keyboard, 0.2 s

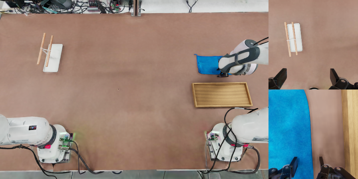R 611 1044 496, 1 100 0, -5 0 -100, 46. L -463 554 583, -1 100 -2, 100 0 -9, 84. Camera 1049, 0 94 33, 100 0 0

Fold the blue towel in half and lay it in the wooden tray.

R> r1 w1 x40
